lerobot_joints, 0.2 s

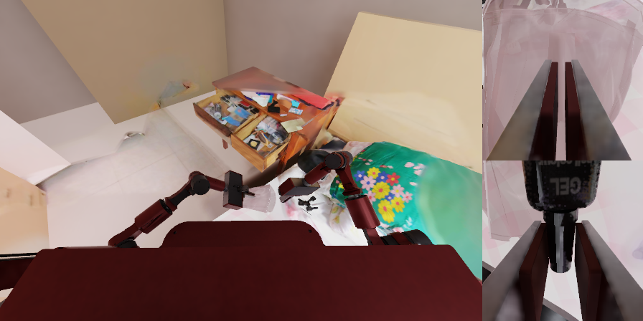R joints 128 -75 -109 -83 53 108 14, 435 -195 234, -6 44 -90, 23 -87 -44, 14. L joints -103 -95 140 -90 -39 59 47, 461 -47 220, 5 -79 -61, -100 1 -8, 3. Torso joints 39. Base. Camera 95 3 938, 63 0 -78, -1 -100 0
{"right_j1.pos": 128.2, "right_j2.pos": -75.0, "right_j3.pos": -109.2, "right_j4.pos": -83.3, "right_j5.pos": 53.0, "right_j6.pos": 107.6, "right_j7.pos": 14.4, "right_grip.pos": 15, "left_j1.pos": -102.7, "left_j2.pos": -95.1, "left_j3.pos": 140.1, "left_j4.pos": -89.5, "left_j5.pos": -38.7, "left_j6.pos": 59.3, "left_j7.pos": 47.2, "left_grip.pos": 4, "t1.pos": 39.0, "forward.pos": 0.0, "left.pos": 0.0, "turn_left.pos": 0.0}

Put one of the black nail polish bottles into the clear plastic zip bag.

{"right_j1.pos": 124.5, "right_j2.pos": -75.2, "right_j3.pos": -105.8, "right_j4.pos": -83.0, "right_j5.pos": 54.9, "right_j6.pos": 102.8, "right_j7.pos": 15.2, "right_grip.pos": 0, "left_j1.pos": -102.7, "left_j2.pos": -95.1, "left_j3.pos": 140.1, "left_j4.pos": -89.5, "left_j5.pos": -38.7, "left_j6.pos": 59.3, "left_j7.pos": 47.2, "left_grip.pos": 0, "t1.pos": 39.0, "forward.pos": 0.0, "left.pos": 0.0, "turn_left.pos": 0.1}
